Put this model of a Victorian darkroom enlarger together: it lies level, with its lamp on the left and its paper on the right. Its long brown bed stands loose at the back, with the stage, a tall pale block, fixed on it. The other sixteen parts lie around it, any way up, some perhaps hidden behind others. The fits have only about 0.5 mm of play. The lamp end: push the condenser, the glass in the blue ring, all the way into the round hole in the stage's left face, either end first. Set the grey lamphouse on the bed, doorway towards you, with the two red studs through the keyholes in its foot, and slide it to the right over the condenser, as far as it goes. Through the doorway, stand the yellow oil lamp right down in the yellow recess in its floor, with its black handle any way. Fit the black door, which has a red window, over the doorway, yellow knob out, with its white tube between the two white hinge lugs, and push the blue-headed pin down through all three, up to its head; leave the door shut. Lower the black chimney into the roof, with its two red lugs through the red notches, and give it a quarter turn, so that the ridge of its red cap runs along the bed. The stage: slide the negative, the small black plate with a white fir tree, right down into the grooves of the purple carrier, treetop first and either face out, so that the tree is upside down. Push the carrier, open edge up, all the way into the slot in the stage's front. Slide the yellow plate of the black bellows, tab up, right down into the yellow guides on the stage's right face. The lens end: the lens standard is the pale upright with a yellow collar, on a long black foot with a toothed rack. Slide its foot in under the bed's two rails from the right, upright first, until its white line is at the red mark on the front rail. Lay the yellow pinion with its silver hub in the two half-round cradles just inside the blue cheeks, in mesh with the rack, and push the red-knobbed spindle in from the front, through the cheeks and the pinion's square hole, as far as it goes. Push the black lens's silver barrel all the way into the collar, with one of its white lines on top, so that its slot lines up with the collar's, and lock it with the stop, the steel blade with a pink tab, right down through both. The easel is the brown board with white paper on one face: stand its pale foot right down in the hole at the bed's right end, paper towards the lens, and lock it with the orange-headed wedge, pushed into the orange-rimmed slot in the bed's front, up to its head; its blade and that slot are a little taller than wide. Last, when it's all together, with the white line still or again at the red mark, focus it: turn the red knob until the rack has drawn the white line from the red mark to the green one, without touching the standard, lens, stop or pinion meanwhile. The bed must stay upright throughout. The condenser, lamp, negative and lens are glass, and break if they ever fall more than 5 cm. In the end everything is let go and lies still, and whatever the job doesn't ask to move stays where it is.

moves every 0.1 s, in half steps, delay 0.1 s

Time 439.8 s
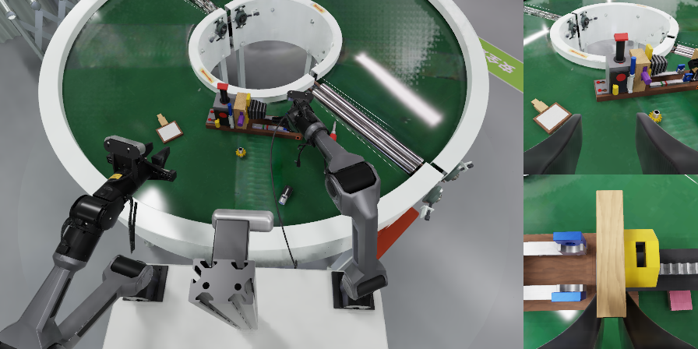C562 R533715411508586550599500484012 L440662355528538588596499470040

R502492502
R502492502
R500492502
R500494502
R500494502
R500494502
R500494502
R500494502
R500494502
R500494502
R500494502
R500496502
R500494502
R500496500
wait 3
R496500500
R494502502
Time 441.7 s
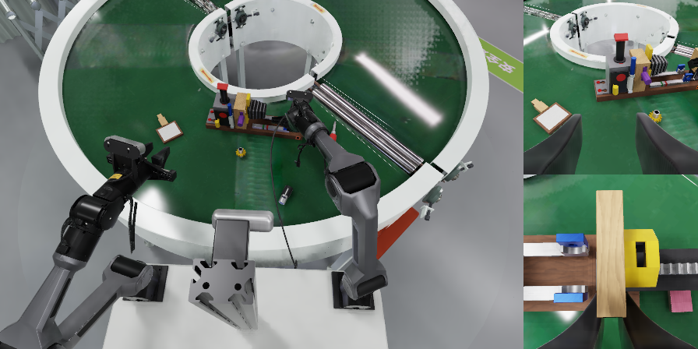C562 R533715411508586550599499485012 L440662355528538588596499470040

R494502502
R496504500
R496506500
R494506500
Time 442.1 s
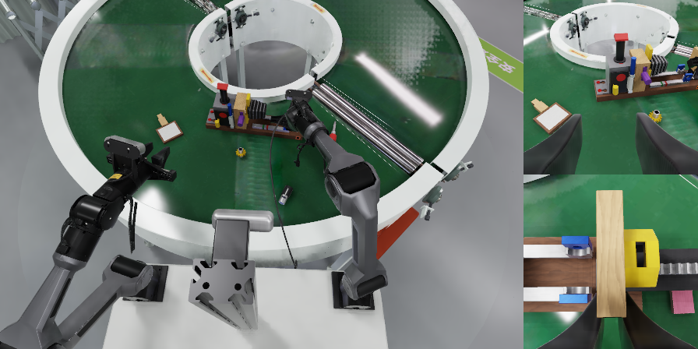C562 R532714411508586551599500486012 L440662355528538588596499470040

R492506500
R492508498
R492508498
R490506500
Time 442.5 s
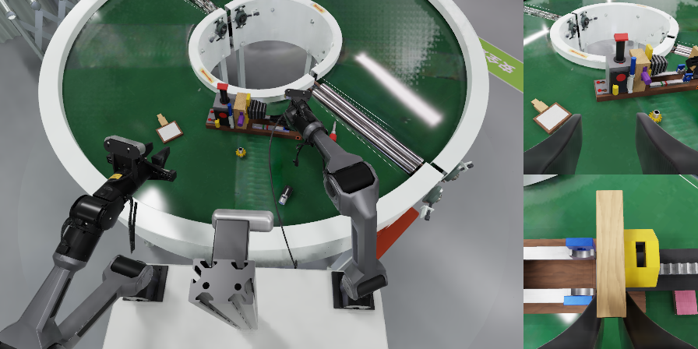C562 R531714412508586551599500485012 L440662355528538588596499470040

R492506498
R494506498
R494506498
R494506498
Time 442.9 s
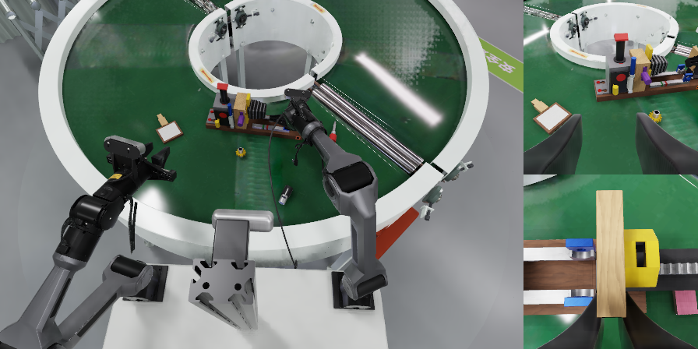C562 R531714412508586551599499485012 L440662355528538588596499470040

R494506498
R494506498
R494504498
R494504498
R494502498
R494502498
R496502498
R496502498
R496502498
R496502498
R496502498
R496500498
R496500498
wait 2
R500504496
R502506494
R502506494
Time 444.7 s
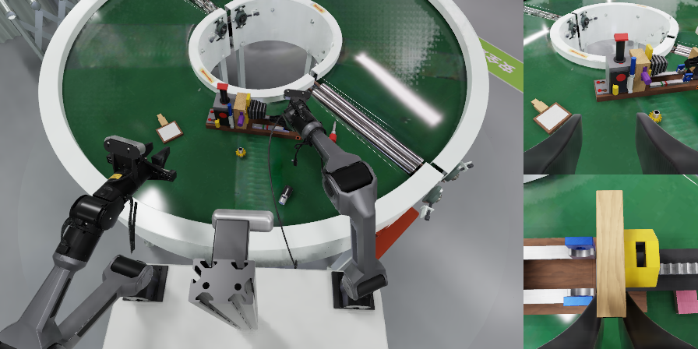C562 R530715412508586550599499485012 L440662355528538588596499470040

R510502498
R516500499
R516500499
R516500499
R516500499
R516500499
R516500499
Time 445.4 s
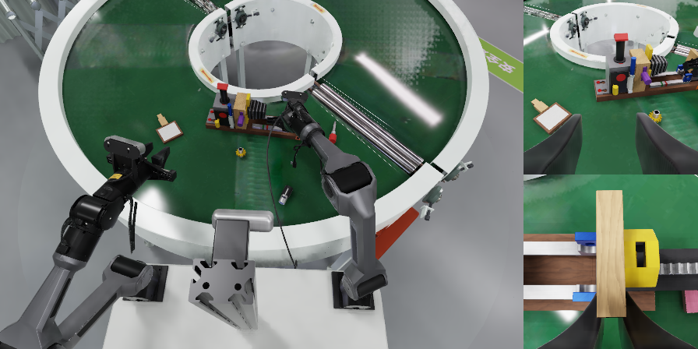C562 R529715411507586551599500486012 L440662355528538588596499470040

R512500497
R512502497
R512502497
R510500498
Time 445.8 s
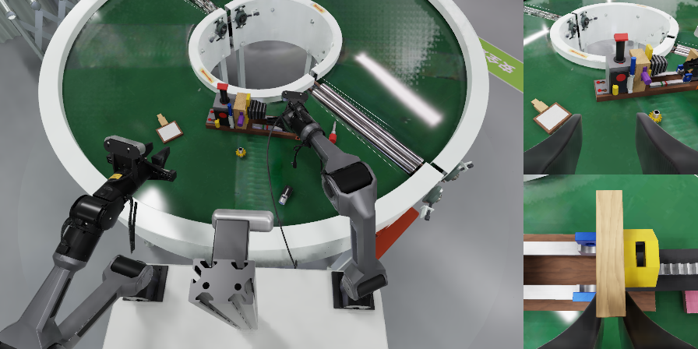C562 R529715411507586551599500487012 L440662355528538588596499470040

R510500498
R510502498
R510502498
R510502498
R508502500
R508500500
R508500500
R508500500
R506500502
R506500502
R506500502
R504500502
R504500502
R504500502
R494502502
R480500505
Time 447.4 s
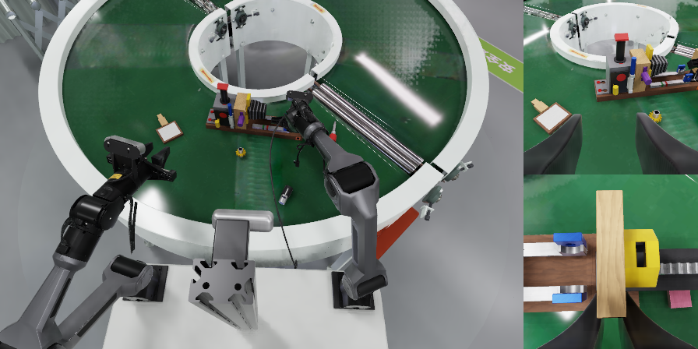C562 R533715410510587549599499483012 L440662355528538588596499470040

R478500503
R478500503
R486498505504498502490
R496496506
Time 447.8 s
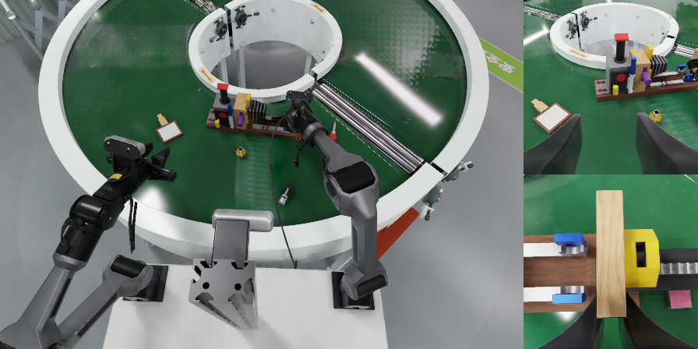C562 R532715411509587549599499483012 L440662355528538588596499470040

R506492506
R506492504
R504494504
R504494504
R504494504
R504492504
R504492504
R502494504
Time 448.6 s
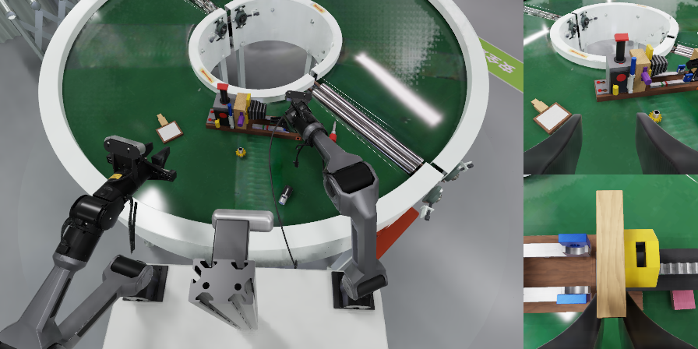C562 R532715411509586550599499484012 L440662355528538588596499470040

R500494502
R498494500
R498494500
R498494500
R500496502
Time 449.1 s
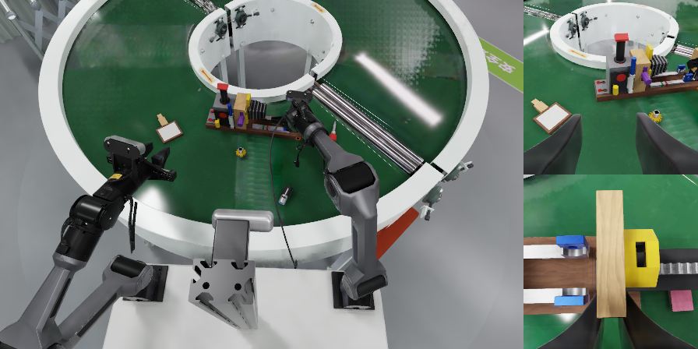C562 R532715411509586550599499484012 L440662355528538588596499470040

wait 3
R496502496
R494506492
R492510490498500500490
R492508492
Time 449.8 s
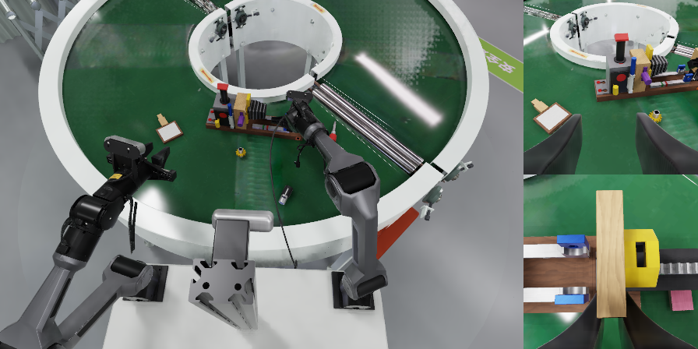C562 R532715411508586550599500484012 L440662355528538588596499470040

R494506494
R494506494
R496506496
R496506496
R496506496
R496504496
R498504496
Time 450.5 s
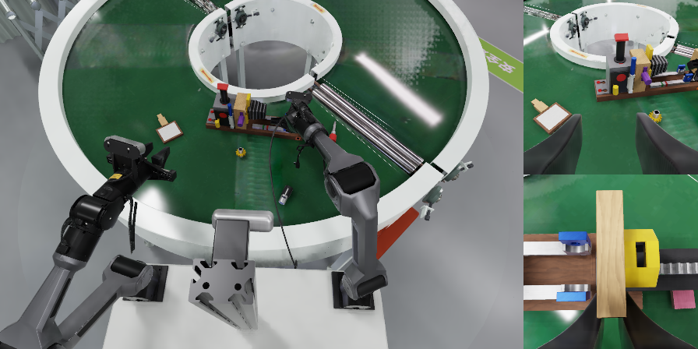C562 R532715410508586550599500484012 L440662355528538588596499470040

R500504496
R502504498
R502504498
R502504498
R502504498
R502504498
R502504498
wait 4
R504500502
R508498506
R510494510
R508494510
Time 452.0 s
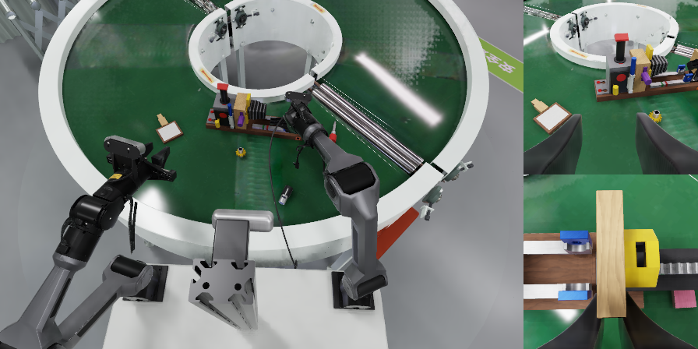C562 R532715410508586550599499484012 L440662355528538588596499470040

R508496510
R506496510
R506496510
R506496510
R506494510
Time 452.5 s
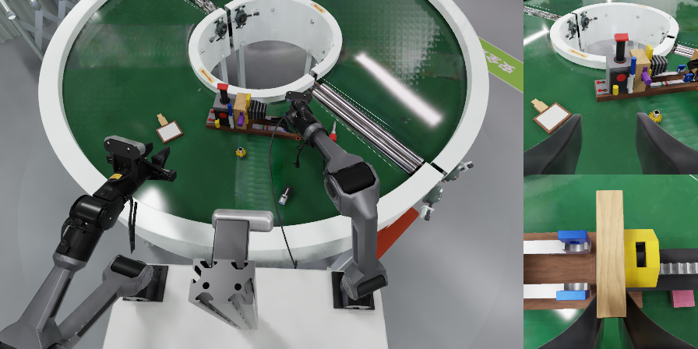C562 R532715410508587549599499484012 L440662355528538588596499470040

R504496508
R502496504
R500496502
R500496502
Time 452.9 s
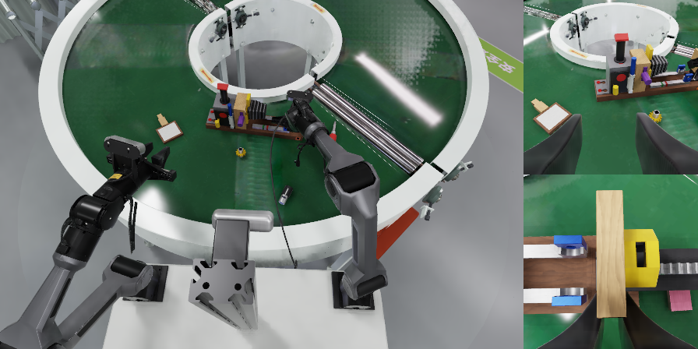C562 R533715411509587549599499484012 L440662355528538588596499470040

R498496502
R498496502
R498496500
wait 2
R494498498
R488500497
R490500496
R492500496
R494500498
R496500498
hold
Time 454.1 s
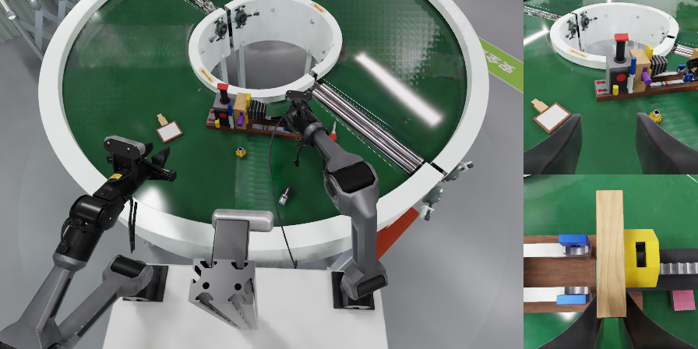C562 R532715411508587549599499484012 L440662355528538588596499470040

hold
hold
hold
hold
hold
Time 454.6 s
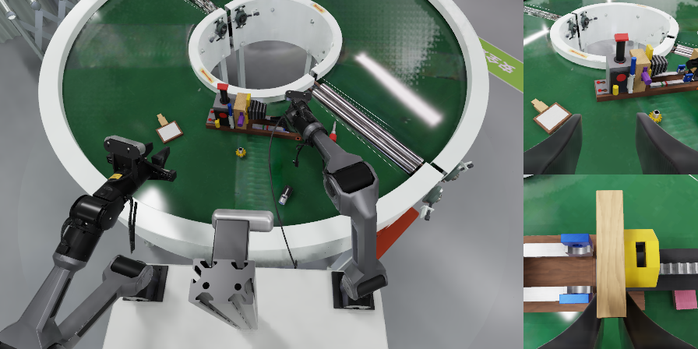C562 R531715411508586550599500484012 L440662355528538588596499470040

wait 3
R496500500
R494500500
R492498500
R492498502
R492498502
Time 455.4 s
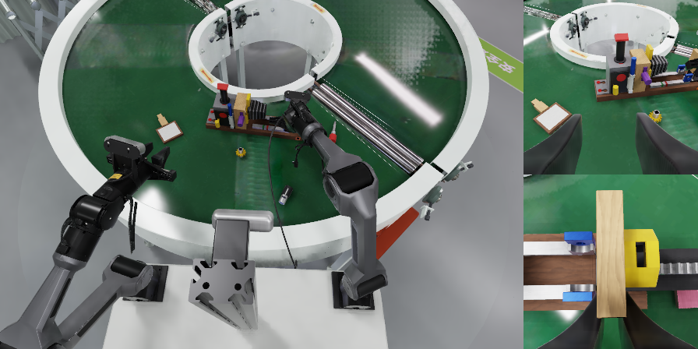C562 R531715410508586550599500484012 L440662355528538588596499470040

R492498504
R494500504
R496500504
R498500502
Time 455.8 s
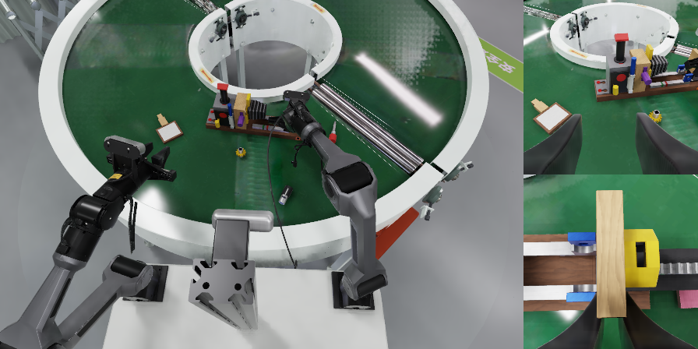C562 R530715411508586550599499484012 L440662355528538588596499470040

R498500502
hold
R500500500
R504500498
R504500498500500500523
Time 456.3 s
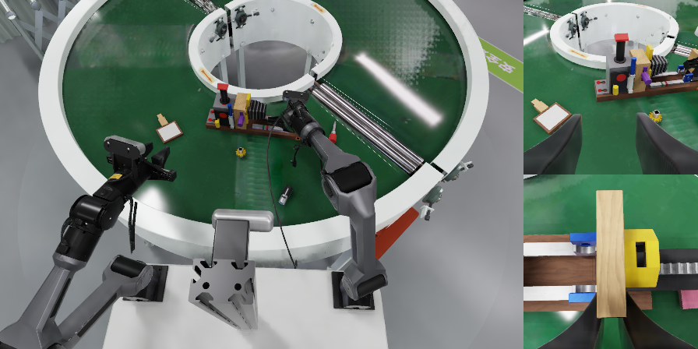C562 R530715411509586550599499484012 L440662355528538588596499470040

R502500498500500500523
R502500498500500500516
hold
hold
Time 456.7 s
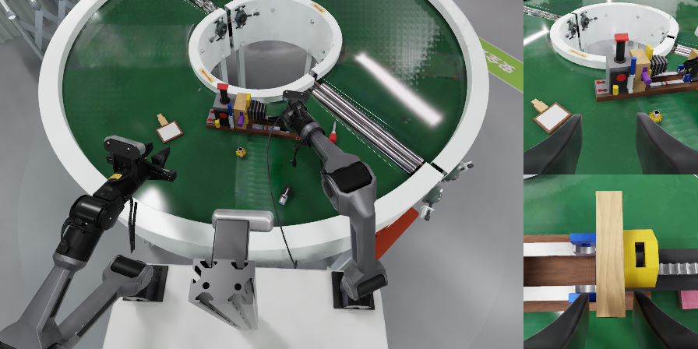C562 R530715411509586550599499484033 L440662355528538588596499470040

hold
hold
hold
hold
hold
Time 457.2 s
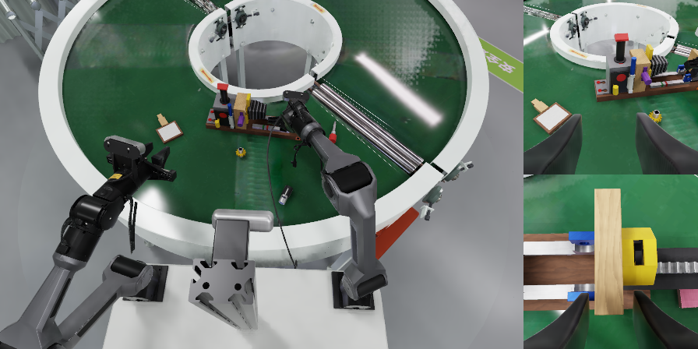C562 R530715411509587549599499484033 L440662355528538588596499470040

hold
R500488492
R497476484
R495454472
R494440460
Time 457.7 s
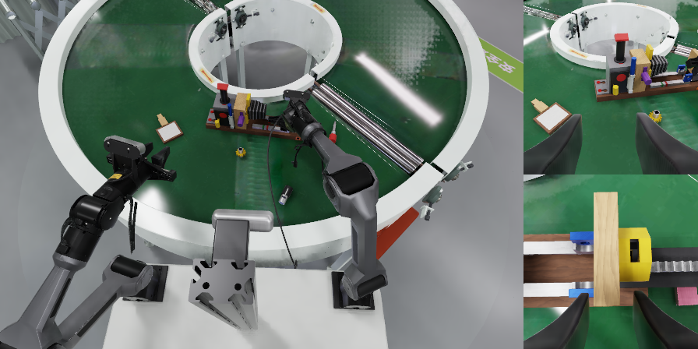C562 R530712410508586550599500484033 L440662355528538588596499470040

R514424463496502500500
R533416472494504500500
R558442491488500507486
R576472506484496511486
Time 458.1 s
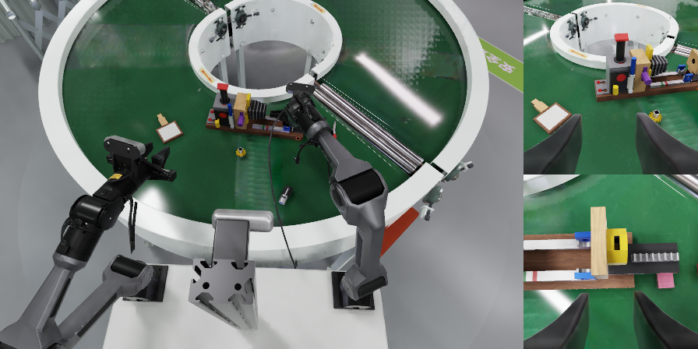C562 R532699405508586550599501483030 L440662355528538588596499470040

R577496510483492513493
R569526515483484517490
R557546517483478523490
R535548516487480521495
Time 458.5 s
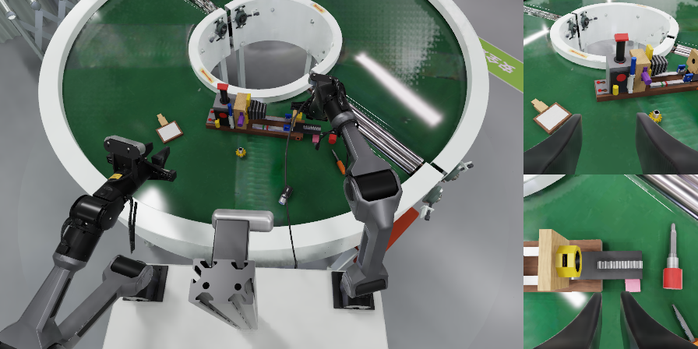C562 R546697407500590544599507486013 L440662355528538588596499470040

R529558521491478524495
R527564525495478530495
R515552519497482526500
R517558517501486524496
